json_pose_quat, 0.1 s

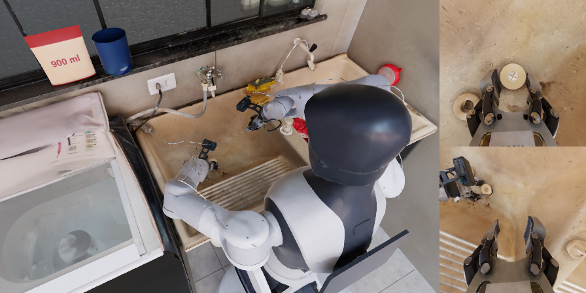R 526 -97 267, 47 21 -86, 44 -90 2, 53. L 570 83 41, 47 -56 -68, -76 -65 0, 55. Camera -223 436 1261, 56 -28 -78, -44 -90 0
{"right": {"position": [0.526, -0.097, 0.267], "rotation": [0.051, -0.937, -0.222, -0.264], "gripper": 0.053}, "left": {"position": [0.570, 0.083, 0.041], "rotation": [0.168, 0.833, -0.385, 0.360], "gripper": 0.055}}

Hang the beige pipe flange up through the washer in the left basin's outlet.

{"right": {"position": [0.530, -0.109, 0.289], "rotation": [0.053, -0.938, -0.226, -0.258], "gripper": 0.052}, "left": {"position": [0.569, 0.082, 0.028], "rotation": [0.166, 0.834, -0.388, 0.356], "gripper": 0.048}}
